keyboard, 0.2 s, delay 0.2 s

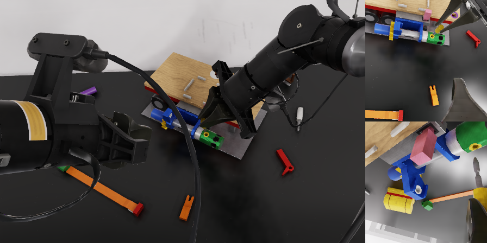R 31 430 346, -60 80 0, 28 21 -94, 10. L -71 291 216, 49 70 52, 85 -25 -46, 32. Camera 567, -2 78 62, 100 3 0

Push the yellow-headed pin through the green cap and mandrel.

R> s1 x10
